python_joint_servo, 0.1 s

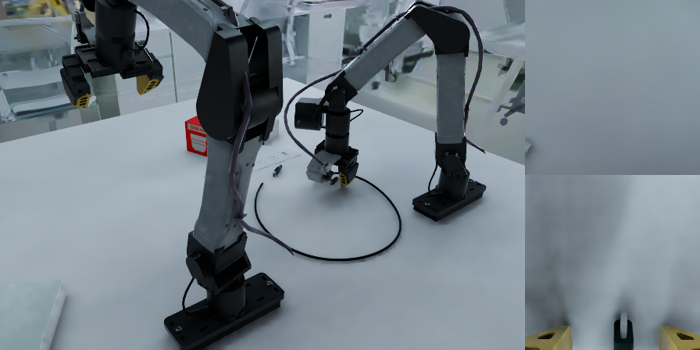R joints 37 100 53 -45 5 -71, 224 -154 13, 3 -8 -100, 95 32 0, 39. L joints 14 77 99 -84 7 11, 273 354 326, 48 -1 -87, 2 -100 2, 94. Camera -492 598 589, 71 -52 -48, -59 -81 0
right.servo_j([0.649, 1.747, 0.926, -0.777, 0.084, -1.241])
right.gripper.move(0.039)
left.servo_j([0.239, 1.338, 1.723, -1.471, 0.130, 0.184])
left.gripper.move(0.094)

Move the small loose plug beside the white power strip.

right.servo_j([0.650, 1.747, 0.927, -0.777, 0.082, -1.241])
right.gripper.move(0.035)
